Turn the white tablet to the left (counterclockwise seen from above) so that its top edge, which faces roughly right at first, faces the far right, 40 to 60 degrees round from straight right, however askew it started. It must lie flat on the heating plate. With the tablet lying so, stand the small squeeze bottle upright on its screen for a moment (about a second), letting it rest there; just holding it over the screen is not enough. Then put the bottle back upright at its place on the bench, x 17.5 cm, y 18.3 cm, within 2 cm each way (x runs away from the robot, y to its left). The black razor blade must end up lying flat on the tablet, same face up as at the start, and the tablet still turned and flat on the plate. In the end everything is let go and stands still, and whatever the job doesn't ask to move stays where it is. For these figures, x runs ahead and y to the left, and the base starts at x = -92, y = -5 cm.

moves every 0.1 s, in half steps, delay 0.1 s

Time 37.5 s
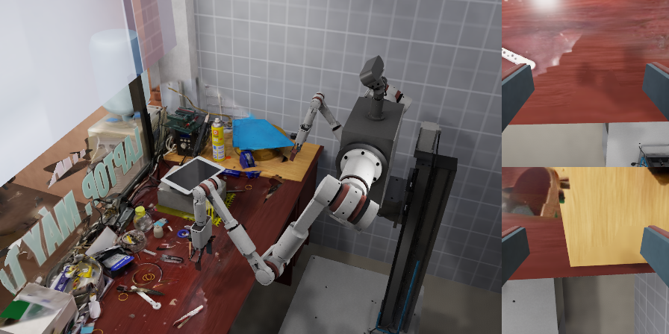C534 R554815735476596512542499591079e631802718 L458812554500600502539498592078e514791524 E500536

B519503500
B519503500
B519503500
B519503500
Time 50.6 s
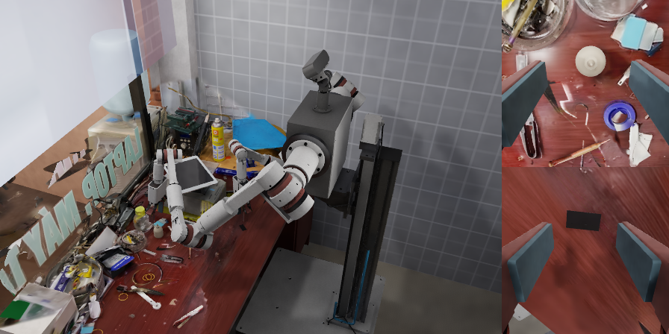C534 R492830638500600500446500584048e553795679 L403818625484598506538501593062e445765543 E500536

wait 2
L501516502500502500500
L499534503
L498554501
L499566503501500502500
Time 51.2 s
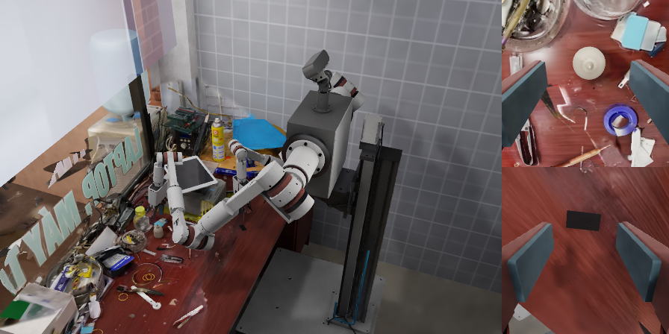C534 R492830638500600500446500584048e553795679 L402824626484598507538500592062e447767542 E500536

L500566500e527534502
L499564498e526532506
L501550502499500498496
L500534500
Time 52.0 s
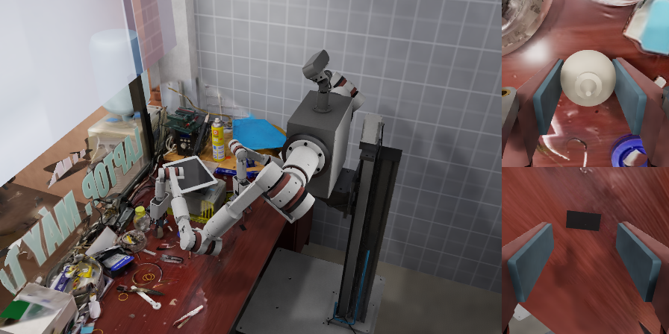C534 R492830638500600500446500584048e553795679 L402839626483598507539500592037e452773543 E500536

L499500498500500500484
L500500500500500500484
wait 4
L500486500
L500472500
L498448501
L498426501
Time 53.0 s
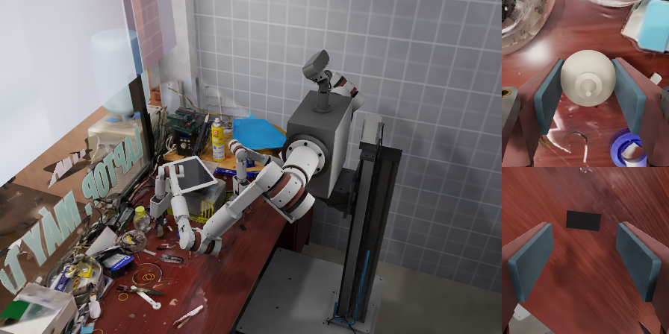C534 R492830638500600500446500584048e553795679 L402834626484598506539501592037e450771543 E500536

L497406503
L497392503
L495388504e482468525
L497386503e484464528
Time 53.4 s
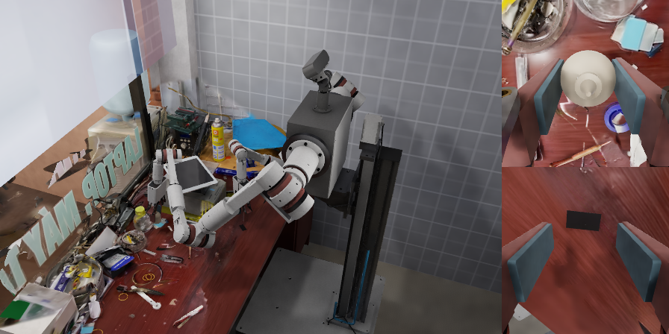C534 R492830638500600500446500584048e553795679 L402812625484599506538501592037e446764546 E500536

L507392517
L511392532
L525416559
L538434580
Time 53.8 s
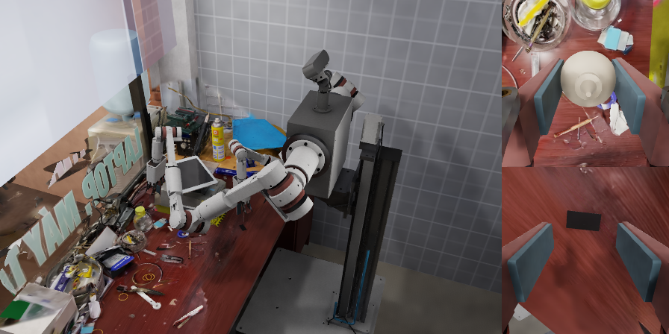C534 R492830638500600500446500584048e553795679 L404793630484598506538500592037e443757554 E500536

L544464590
L547486597
L553494601
L552496598
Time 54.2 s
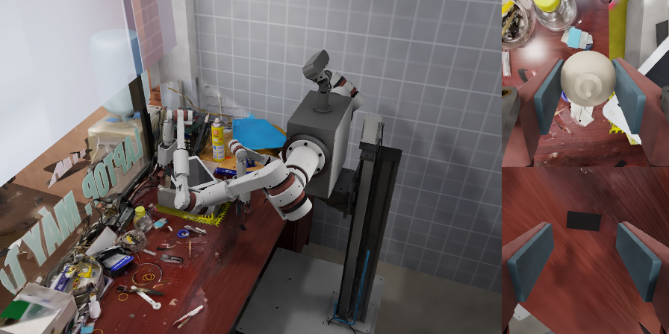C534 R492830638500600500446500584048e553795679 L415787652484598507538500592037e448749573 E500536

L552498600
L552498600
L548498590
L546500585
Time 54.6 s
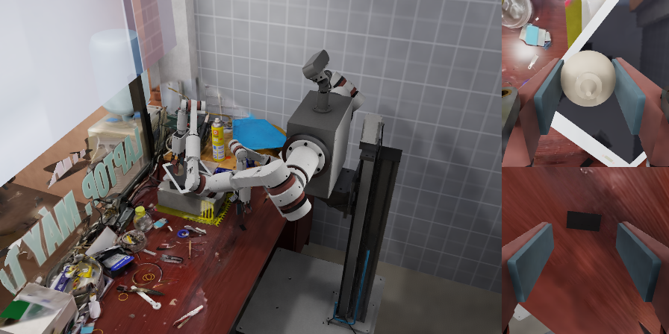C534 R492830638500600500446500584048e553795679 L426787673484598507538500592037e455743588 E500536

L530520557e521474535
L518540527e508498510
L505538507
L503534501
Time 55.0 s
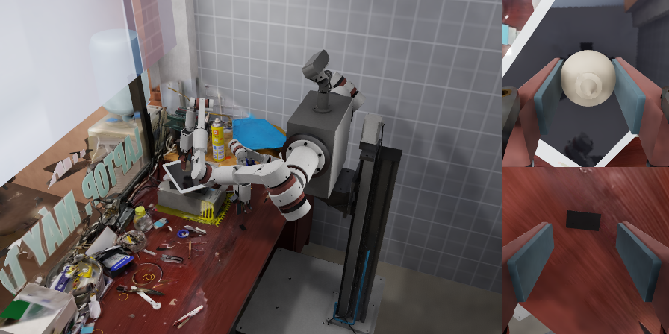C534 R492830638500600500446500584048e553795679 L430792681484598507539500592037e459740594 E500536

L500516500
L500504500
hold
hold
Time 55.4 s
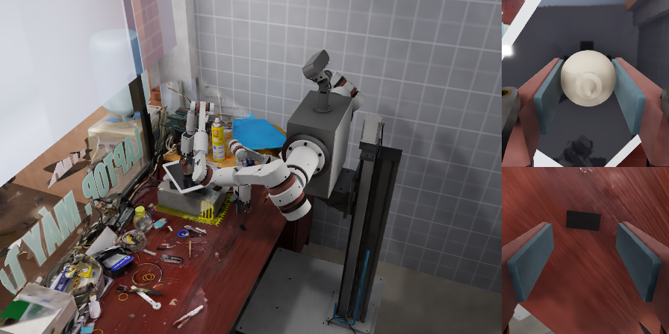C534 R492830638500600500446500584048e553795679 L430795682484598507539500592036e459741594 E500536

L500502500
L500504500
L500504500
L500504500
L500504500
L500504500
L499506498
L500506500
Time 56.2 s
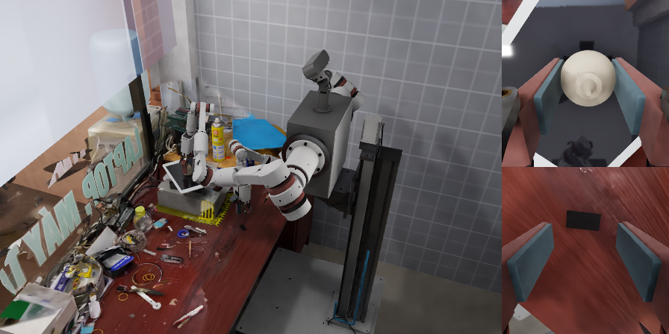C534 R492830638500600500446500584048e553795679 L430796682484598507539500592036e459742594 E500536

L500500500
L500500500
hold
hold
L500502500500500500515
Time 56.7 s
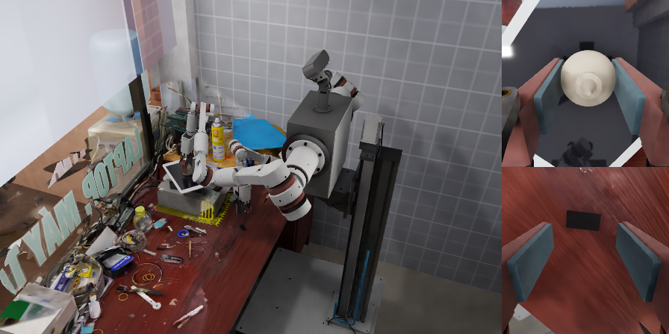C534 R492830638500600500446500584048e553795679 L430796682483598507539500592036e459742594 E500536

L500502500500500500515
L500502500500500500511
hold
hold
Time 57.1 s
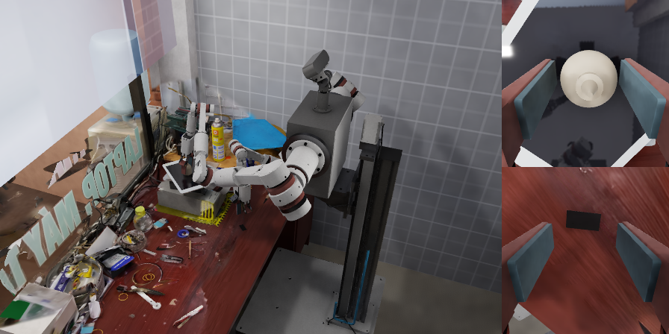C534 R492830638500600500446500584048e553795679 L430797682483598507539500592049e459742594 E500536

hold
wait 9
L500498500500500500470
L500500500500500500470
L500500500500500500481
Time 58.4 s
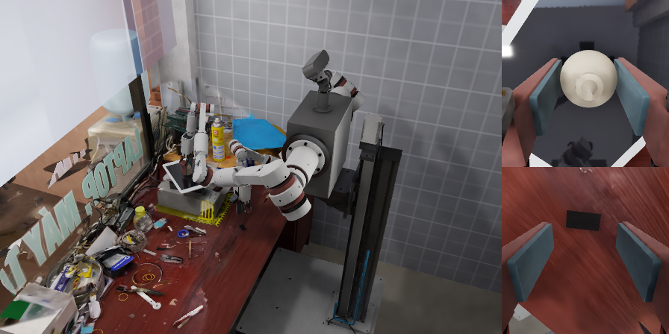C534 R492830638500600500446500584048e553795679 L430797682483598507539500592038e459742594 E500536

L500498500500500500484
L499500498500500500484
L500500500500500500484
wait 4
L500482500
L500464500
L487452479
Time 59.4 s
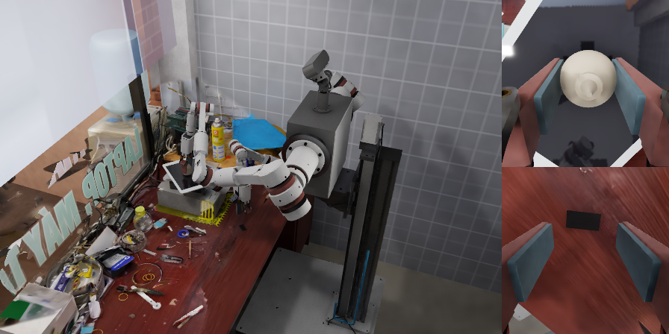C534 R492830638500600500446500584048e553795679 L430795681483598506539501592037e458742593 E500536

L477448455
L458470426
L451494410
L448500402
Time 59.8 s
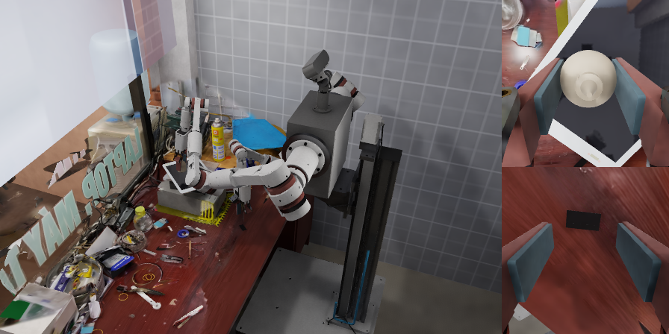C534 R492830638500600500446500584048e553795679 L424786670483598507539500592037e453742586 E500536

L445502400
L445502400
L447502399
L449514400
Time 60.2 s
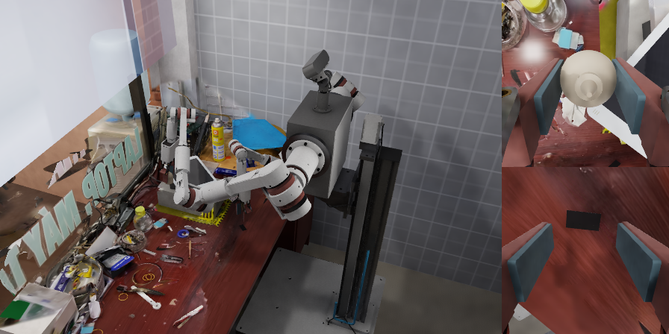C534 R492830638500600500446500584048e553795679 L413787649483598507539500592037e445748569 E500536

L451524404
L459554417
L467580436
L481600460
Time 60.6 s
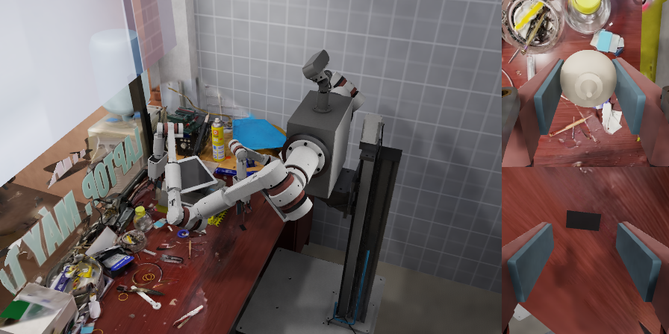C534 R492830638500600500446500584048e553795679 L404795630483598507539500592037e442755552 E500536

L495608483
L501612491e535558485
L502612495e537556491
L506606500
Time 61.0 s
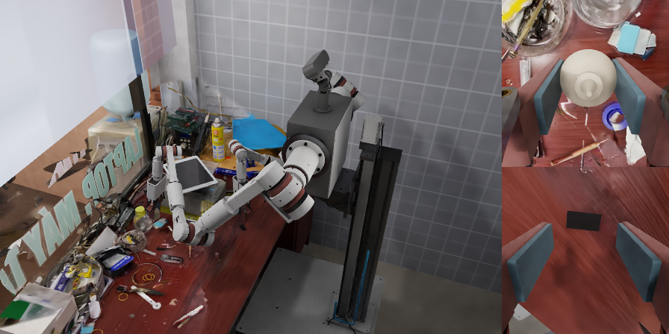C534 R492830638500600500446500584048e553795679 L401817626483598507539500592037e447766545 E500536

L504594498
L503570497
L503550497
L502534499
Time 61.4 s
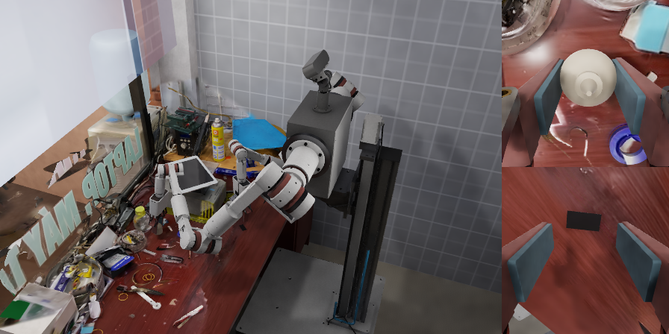C534 R492830638500600500446500584048e553795679 L402835626483598507538500592037e452773543 E500536

L500524500
L502514499
hold
hold
